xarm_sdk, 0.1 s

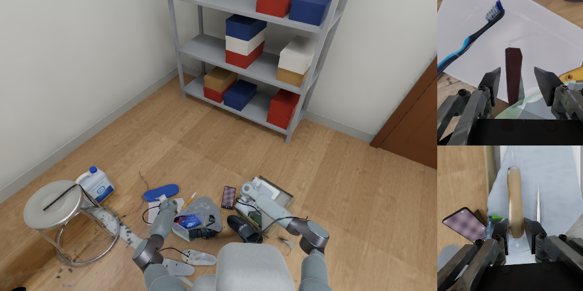R 638 -103 241, 38 -14 -91, -57 -81 -11, 22. L 599 438 45, 32 20 -93, 64 -77 6, 46. Camera -65 63 1548, 65 3 -76, 5 -100 0
right.set_servo_cartesian([638.0, -102.9, 240.7, -173.2, -22.9, -37.6])
right.set_gripper_position(185)
left.set_servo_cartesian([598.8, 437.8, 45.3, 176.6, -21.8, 41.0])
left.set_gripper_position(384)

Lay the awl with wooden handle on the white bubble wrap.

right.set_servo_cartesian([636.5, -101.8, 229.6, -173.4, -22.7, -37.4])
right.set_gripper_position(140)
left.set_servo_cartesian([597.6, 440.6, 32.7, 177.0, -21.6, 41.1])
left.set_gripper_position(389)
